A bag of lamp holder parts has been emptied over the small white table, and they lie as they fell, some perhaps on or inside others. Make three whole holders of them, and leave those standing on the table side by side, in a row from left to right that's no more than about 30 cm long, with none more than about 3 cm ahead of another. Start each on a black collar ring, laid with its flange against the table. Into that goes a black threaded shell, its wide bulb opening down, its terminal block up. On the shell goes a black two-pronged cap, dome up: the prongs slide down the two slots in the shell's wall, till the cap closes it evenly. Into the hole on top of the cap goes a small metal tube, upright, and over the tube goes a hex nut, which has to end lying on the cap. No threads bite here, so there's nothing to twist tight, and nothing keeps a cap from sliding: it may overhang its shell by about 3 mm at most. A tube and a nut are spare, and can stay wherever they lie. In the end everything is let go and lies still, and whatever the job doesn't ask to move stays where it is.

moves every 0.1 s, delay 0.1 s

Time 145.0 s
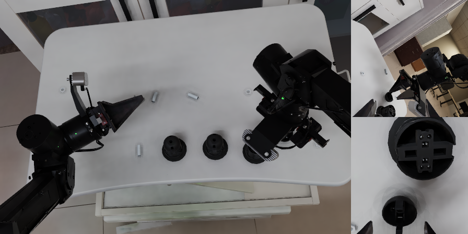C564 R531706334501600502434499575047 L461668340588498548522413455049

R499506501
R500507500
R499505500
R500505500
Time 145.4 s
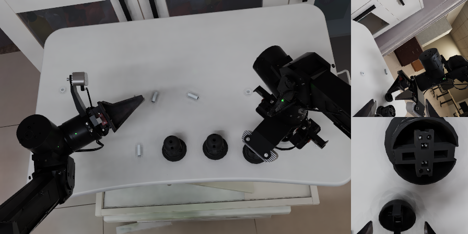C564 R531708334501600503434499575047 L461668340588498548522413455049

R500507500
R500509500
R500506501
R500504500500500500500
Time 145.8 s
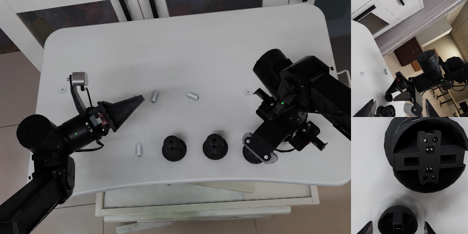C564 R531710334501600503434498575047 L461668340588498548522413455049

R500504499
R501504499
R500503500
hold
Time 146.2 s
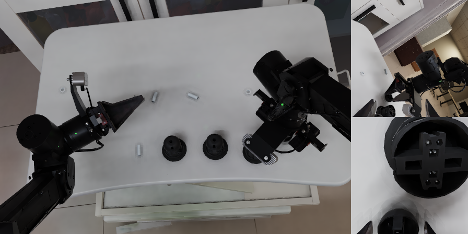C564 R531710334501600503434499575047 L461668340588498548522413455049

hold
R500501500499500500493
R500501500499500500493
R500500500500500500460
R500499500500500500460
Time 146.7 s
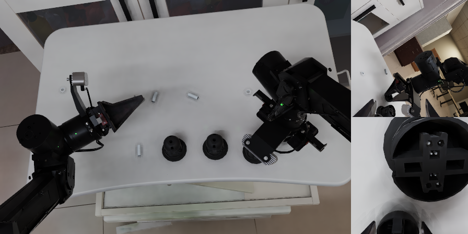C564 R531711334501600502434499575038 L461668340588498548522413455049

R500499500500500500465
R500499500500500500465
R500499500500500500465
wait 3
R498494499499500503490 L503500499500501500500
R496489498499500506490 L506500497499502500500
R490481497498501514490 L511500494500503500500
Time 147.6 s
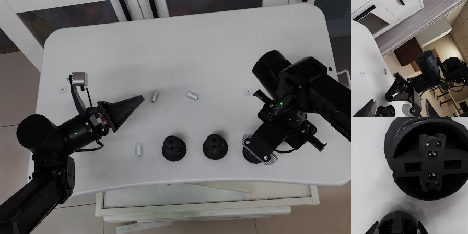C564 R531710334500600502434499575035 L462668339588498548522413455049

R486476497498502520490 L516500492500504500500
R482475497498503523490 L518501491500504500500
R480477497499503523490 L517501491500504500500
R479478498499503523490 L516502491500504500500
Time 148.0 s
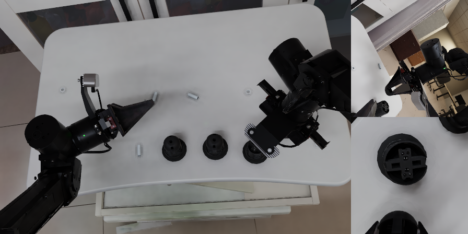C564 R526701333474597501439483577035 L468668336591498542519413454049

R478478498499503523490 L515502492500504500500
R477478498499503523490 L514502493500503500500
R477478498499503523490 L513501493501503500500
R476477499499503524490 L512501493501504500500
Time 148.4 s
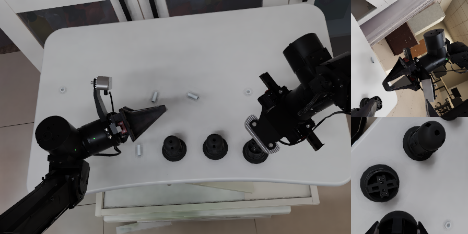C564 R519693332449586503448467579035 L474668333593498536516413453049

R476477499498503524490 L512501493501504500500
R476476499498503524490 L511501494501504500500
R476476499499503524490 L511501494500504500500
R476475499500503524490 L510501495500504500500
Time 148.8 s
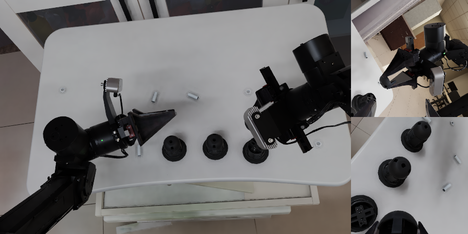C564 R511687332428569504462456581035 L478668330595497531513413452049

R476474499500503524490 L510501495500505500500
R477473499499502524490 L509501495501505500500
R477472499500502524490 L508501495501505500500
R477472498500502524490 L508500496501505500500
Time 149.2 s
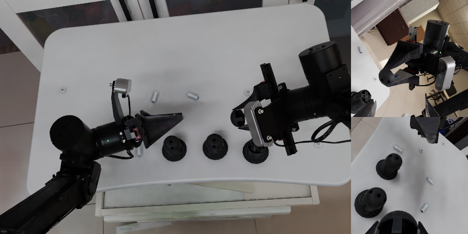C564 R505680332414551508477448583035 L481668329596497527511413451049

R477471497500502524490 L507500496500504500500
R480472497500502524490 L505500497
R483473496501502524490 L502500499
R485474496501502524490
